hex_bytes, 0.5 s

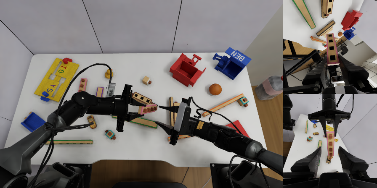R 47 637 191, -84 32 43, 28 -43 86, 54. L -25 630 212, 81 57 11, 22 -47 85, 31. Camera 854, -3 92 40, 100 4 0

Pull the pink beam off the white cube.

8137997818018257A774476D7A781381F7817FCFFF
